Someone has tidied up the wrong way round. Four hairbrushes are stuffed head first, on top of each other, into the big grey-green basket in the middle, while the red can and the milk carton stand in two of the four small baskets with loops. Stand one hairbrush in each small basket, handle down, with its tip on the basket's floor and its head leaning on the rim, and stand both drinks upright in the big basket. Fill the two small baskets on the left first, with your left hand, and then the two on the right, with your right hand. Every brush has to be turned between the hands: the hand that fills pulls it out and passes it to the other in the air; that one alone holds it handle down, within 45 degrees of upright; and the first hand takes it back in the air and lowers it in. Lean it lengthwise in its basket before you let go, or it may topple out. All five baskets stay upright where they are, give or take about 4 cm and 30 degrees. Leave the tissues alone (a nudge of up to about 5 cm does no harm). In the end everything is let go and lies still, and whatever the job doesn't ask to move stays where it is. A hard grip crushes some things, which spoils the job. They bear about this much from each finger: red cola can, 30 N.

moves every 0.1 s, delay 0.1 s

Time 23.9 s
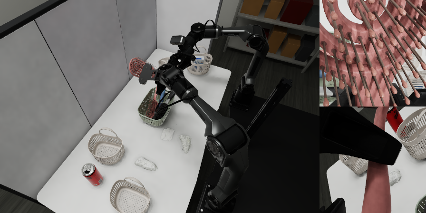C552 R509646414444537425443549566056 L496648407482568571538438569022

R501498498 L494496496500500504490
R502498498 L494496496500499503490
R502498498 L494496496500499503490
R501498498 L495496496
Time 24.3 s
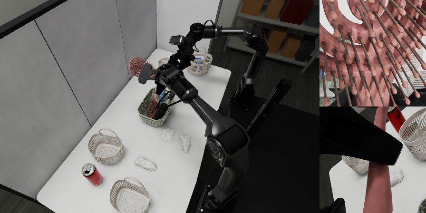C552 R509646414445537425443550566056 L495648407481568571539439569022

R501498499 L497496498
L499498499
hold
hold
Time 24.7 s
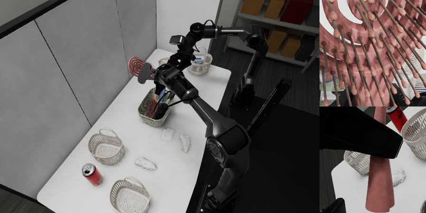C552 R509646414446536424443551565056 L494647406479567571540440569022

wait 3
R498501496
R497503493
R492506486
R487509482500501499500
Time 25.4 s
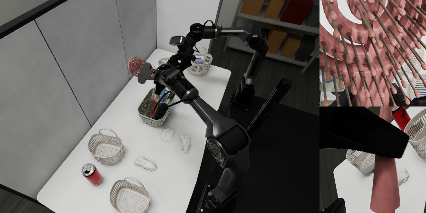C552 R509646411447536423442551563056 L494647406479567571540440569022

R484511480
R482511481
R483510484
R484508486
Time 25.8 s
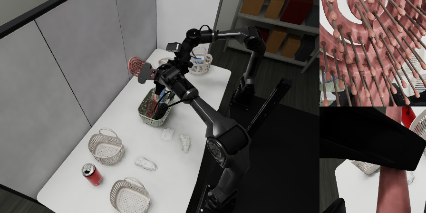C552 R505649404448537423442552563056 L494647406479567571540440569022

R487506490
R489504494
R493502498
R495501500
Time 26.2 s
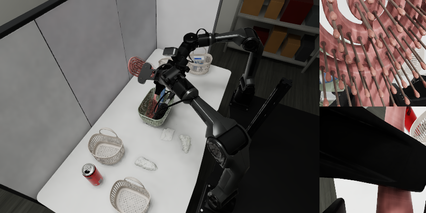C552 R503651400448537423443552563056 L494647406479567571540440569022

R496501501501502500460
R496501502501502500460
R496501502501502500460
R499500500500501500476
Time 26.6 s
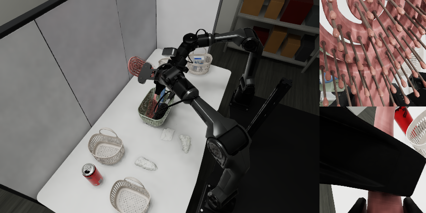C552 R501651401447537424444552564025 L494647406479567571540440569022

R499500500500501500476
R499500500501501500476
L499501501500500500528
L499501500500500500528
L500501500500500500522
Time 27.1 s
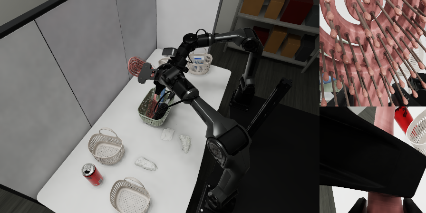C552 R502651400447537424444553564025 L494646406479567571540440569045

R499500502 L500501500500501500505
R499499503 L501502500
R499499502
R499499502
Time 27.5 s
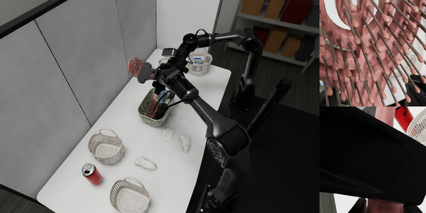C552 R502652400447538424444552565025 L494647406479567571541440569049

R500499502 L502497496
L502493492500499499500
L505485480
L508478470499499501500
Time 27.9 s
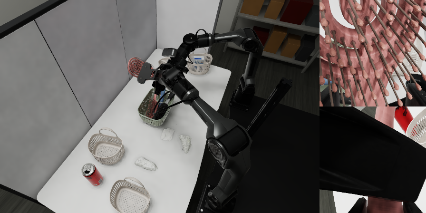C552 R502652400447538424444552565025 L494645405478566572541439568049

R499500499500499502490 L509477462498498502500
R498501498500499503490 L509479460497497503500
R498501498500499503490 L507483460497497504500
R495505495501499506490 L502484459496495506540
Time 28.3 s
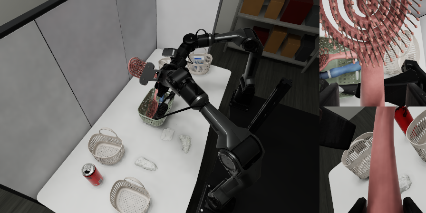C552 R501652400447537424442550565025 L496637394475565571541440569049

R492509493502499509490 L498483458496493508540
R492510493501500508490 L497488468496494506535
R490515490503500510490 L487486478496493508516
R489517489504500512490 L480485487496493508505
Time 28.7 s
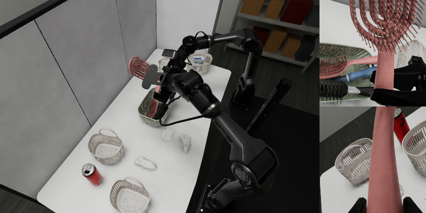C552 R499653399443534425437540566025 L495630382464564568542446573098

R491515491504499510490 L481487491497494507500
R493514492503499507490 L480489497497494506500
R495512494502500505490 L481494502497495504500
R496511494501500504490 L482495504497495503500
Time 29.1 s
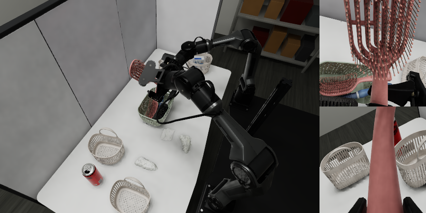C552 R495657398439531427433528569025 L488625381455561565542451576098

R496511494501500503490 L484496503497496502500
R497510495501500502490 L487497502498497502500
R499509495 L491498501498498501500
R499508495500499501490 L492499501498498501500
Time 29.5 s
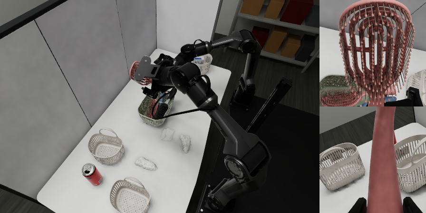C552 R494658397436530429432522570025 L484623383451561563541453578098

R499508495 L491498501498497501500
R499509495500500501490 L491499501498497501500
R500509495 L491499501498497501500
R500508496 L494500501
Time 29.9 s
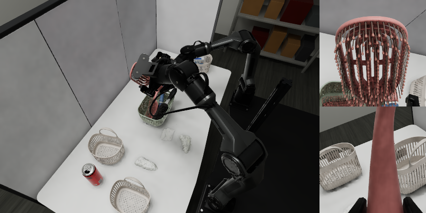C552 R493660397435529429432519570025 L482622384449560562541454579098

R501506496 L496501500
R501505496 L498502499
R502505496 L499502499
R502505496 L499502499
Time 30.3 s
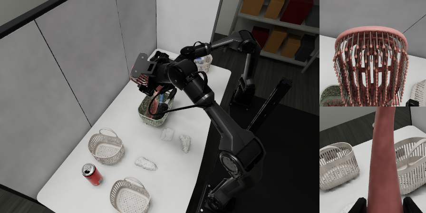C552 R493660397435529430432519571025 L481622384448560561541454579098

R501504497 L499502499
R501503498 L499502499
R501501498
hold
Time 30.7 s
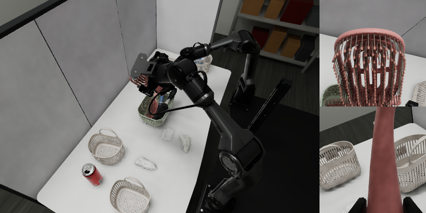C552 R493661396436529429432520570025 L481622383448561560540455580098

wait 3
L497502503
L494505505501501499500
L488510510501502498500
L483514515502503498500
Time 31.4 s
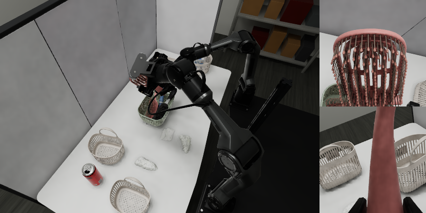C552 R493661396436529429432520570025 L479625384449562560539455580098

L480515520503503499500
L480515521504503500500
L483512520503502501500
L486509518503501501500
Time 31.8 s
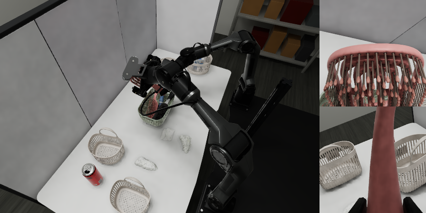C552 R493661396436529429432520570025 L473632391452563561540454579098

L490505513
L492502510
L495498506503500501500
L497496504503500501500
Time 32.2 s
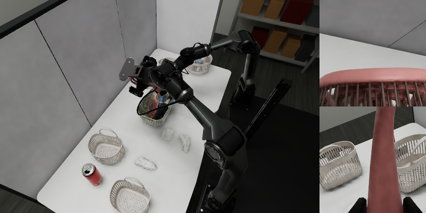C552 R493661396436529429432521570025 L471635394452563561540454579098

L498495502502500501460
L499495502502500501460
L499496502502500501460
L499497501502500501460
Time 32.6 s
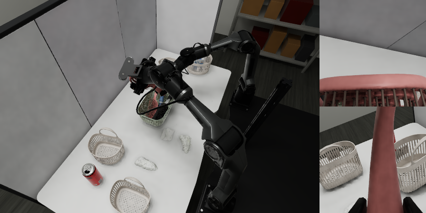C552 R493661396436529429432521570025 L471634394452563561540453579071

L499497501502500501460
L499497501502500501460
R500500501500500500526 L499497501
R500500501500500500526 L499497501
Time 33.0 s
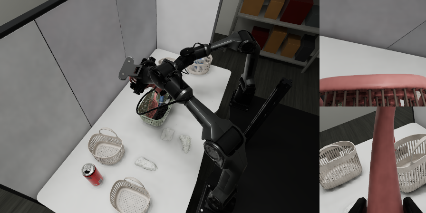C552 R493661396436529429432520570029 L471634394452562562541453578071

R500500500500500500521 L500498501
hold
L501501498
hold
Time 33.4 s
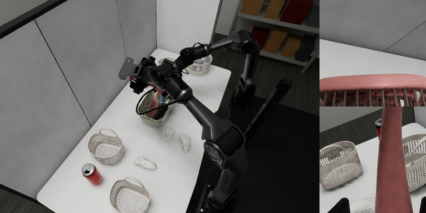C552 R493661396436529429431521570050 L470634395452561563541452578071

hold
R504499505 L501499499
R508497510
R518494519502501500500 L497496497
R525490528503501500500 L493493495500500502490
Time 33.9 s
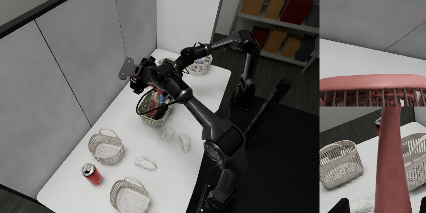C552 R495661398436529429432521570050 L470634395452561563541452578071

R523491525504501500500 L493492495
R524493526506502500500 L488489493499499504490
R526495529507503500500 L484486491499498505490
R530495533509504499500 L480484489499498506490
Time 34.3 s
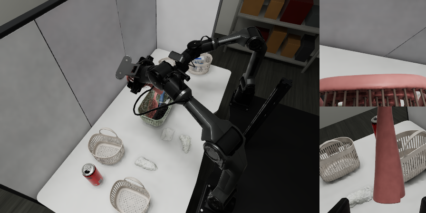C552 R503657407434532432434518573050 L467629392449558563542453578071

R523496525507503499500 L483490492498498504490
R524498525508504499500 L480489489498498505490
R526500528510505498500 L476486485497497507490
R530501533512507498500 L471481481497497509490
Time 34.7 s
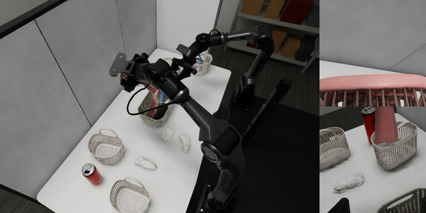C552 R511655416431537438438512577050 L461623389443554562543456579071

R523501526510505498500 L478486485498497507490
R525503525510506498500 L479486483497497507490
R528504527511508497500 L476484481497497507490
R532505532512509497500 L473480477496496509490
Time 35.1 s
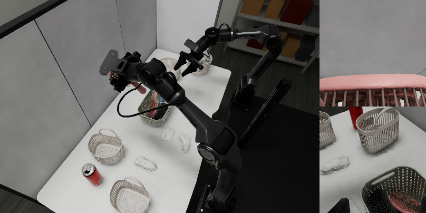C552 R519654424427545448443504582050 L453616383437549560545460580071

R524504525510507497500 L479486482497497506490
R521505522509507497500 L481487481497497506490
R522505521508507497500 L480486478496496507490
R525506524509508497500 L477482473495496509490
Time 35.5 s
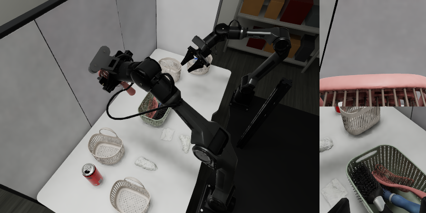C552 R527654432425551458450497587050 L446610376430545556545466583071

R518505517507506498500 L482488480496497506490
R513505513506504498500 L482490477495496506490
R510505511505504498500 L481490474495496506490
R510504511504504498500 L480490472494496507490
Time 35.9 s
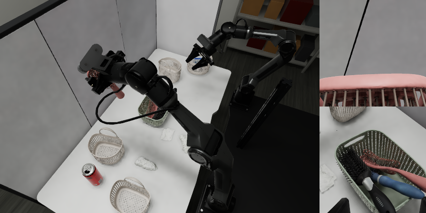C552 R532655436424554465454493589050 L441604369425540552544472585071

R508504508503503499500 L478498467492495505490
R505503505 L479507465490495502490
R503503503 L482512472491496500490
R502502503 L485522475491497497490
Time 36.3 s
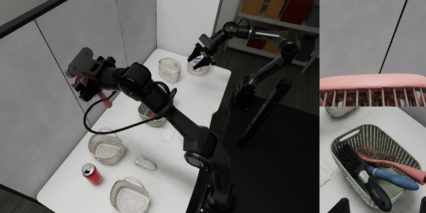C552 R533655437423556468456492590050 L434602356419540544540483590071

R502502503 L486530476491498495490
R502502503 L486536475490498493490
R501502502 L490524482493499495490
R501502501 L493522482494499496490
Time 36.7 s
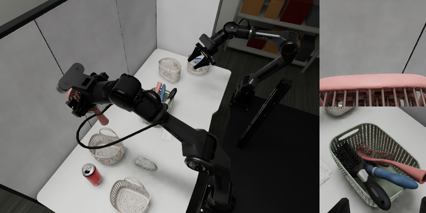C552 R534655438424556468456491590050 L429612348421549537537490592071

L494526479493499494490
L493534474491499492490
L494527479493499494490
L497528479493500493490
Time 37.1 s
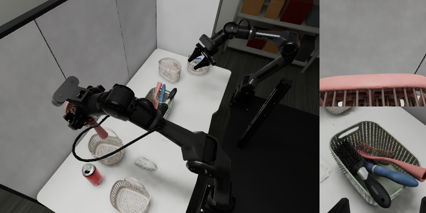C552 R534656438424556468456491590050 L427619341423555533536495593071

L499530477493500492490
L499533473493500492490
L500527478494500493490
L501527478494500493490
